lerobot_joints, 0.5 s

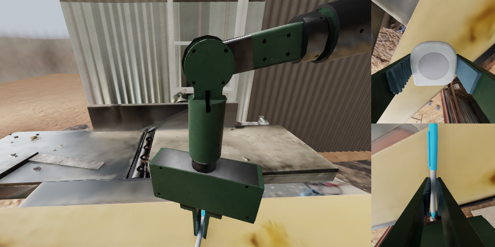R joints 49 95 -10 -92 137 78 105, 317 -24 48, 4 -1 -100, -30 -95 0, 9. L joints -83 25 34 -135 -141 97 -14, 303 426 60, 3 -3 -100, -78 -63 0, 60. Torso joints 427. Base. Camera 128 1 347, 91 1 -42, 1 -100 -1
{"right_j1.pos": 48.7, "right_j2.pos": 95.3, "right_j3.pos": -10.2, "right_j4.pos": -92.5, "right_j5.pos": 137.1, "right_j6.pos": 77.9, "right_j7.pos": 105.2, "right_grip.pos": 10, "left_j1.pos": -82.8, "left_j2.pos": 25.4, "left_j3.pos": 34.4, "left_j4.pos": -135.3, "left_j5.pos": -141.0, "left_j6.pos": 97.1, "left_j7.pos": -13.7, "left_grip.pos": 70, "t1.pos": 427.1, "forward.pos": 0.0, "left.pos": 0.0, "turn_left.pos": 0.0}

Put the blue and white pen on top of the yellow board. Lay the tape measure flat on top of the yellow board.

{"right_j1.pos": 48.7, "right_j2.pos": 95.3, "right_j3.pos": -10.2, "right_j4.pos": -92.5, "right_j5.pos": 137.1, "right_j6.pos": 77.9, "right_j7.pos": 105.2, "right_grip.pos": 32, "left_j1.pos": -82.6, "left_j2.pos": 25.3, "left_j3.pos": 34.3, "left_j4.pos": -135.3, "left_j5.pos": -141.0, "left_j6.pos": 97.2, "left_j7.pos": -13.8, "left_grip.pos": 100, "t1.pos": 427.1, "forward.pos": 0.0, "left.pos": 0.0, "turn_left.pos": 0.0}
